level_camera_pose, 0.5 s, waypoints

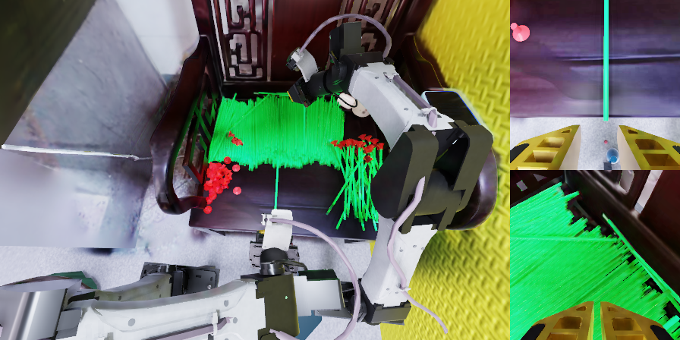R 90 482 440, -58 69 43, 64 6 77, 3. L 21 524 37, 2 80 60, 100 3 -8, 24. Camera 613, -4 93 37, 100 4 0
R523621360442569543564506577003 L505631259502580560600503492024

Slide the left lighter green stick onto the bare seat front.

R524613359441566546563502578003 L504624260503580560600502492025
